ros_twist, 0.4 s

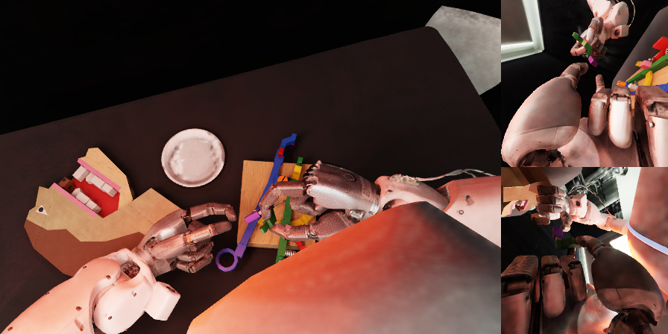R 306 -16 220, -2 95 -32, -96 -11 -26, 8, tips -47 -85 192, -45 -101 193, -28 -77 96, -8 -81 89, 9 -88 81. L 340 38 174, -28 -91 30, 46 -40 -79, 26, tips -53 75 194, -50 109 194, -29 79 95, -10 81 92, 9 87 82. Camera 186 62 801, 34 -14 -93, -37 -93 0

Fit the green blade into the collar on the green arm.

right_twist: {linear: {x: 0.007, y: -0.010, z: 0.051}, angular: {x: -0.07, y: -0.03, z: 0.02}}
right_gripper: {position: 0.000}
right_thumb: {thumb_x: 0.000, thumb_y: 0.000, thumb_z: 0.000}
right_index: {index_x: 0.000, index_y: 0.000, index_z: 0.000}
right_middle: {middle_x: 0.000, middle_y: 0.000, middle_z: 0.000}
right_ring: {ring_x: 0.000, ring_y: 0.000, ring_z: 0.000}
right_little: {little_x: 0.000, little_y: 0.000, little_z: 0.000}
left_twist: {linear: {x: 0.008, y: 0.021, z: -0.002}, angular: {x: 0.14, y: -0.16, z: -0.07}}
left_gripper: {position: 0.068}
left_thumb: {thumb_x: -0.022, thumb_y: -0.047, thumb_z: 0.008}
left_index: {index_x: -0.023, index_y: 0.056, index_z: 0.011}
left_middle: {middle_x: 0.000, middle_y: 0.000, middle_z: 0.000}
left_ring: {ring_x: 0.000, ring_y: 0.000, ring_z: 0.000}
left_little: {little_x: 0.000, little_y: 0.000, little_z: 0.000}
